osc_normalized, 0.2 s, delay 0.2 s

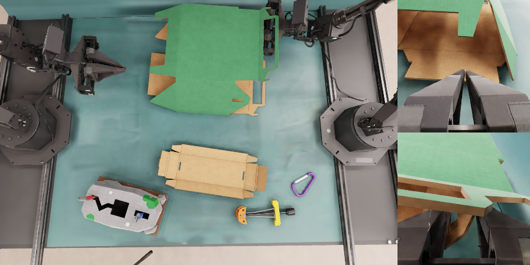R 308 -137 71, 10 99 -5, 97 -9 24, 21. L 157 217 91, -1 -99 -17, -100 1 0, 0. Camera -137 12 681, 19 -2 -98, 0 -100 2

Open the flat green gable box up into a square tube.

[-0.008, 0.002, -0.012, -0.012, -0.055, 0.007, 0.64, 0.000, 0.000, 0.000, 0.000, 0.000, 0.000, 1.00]
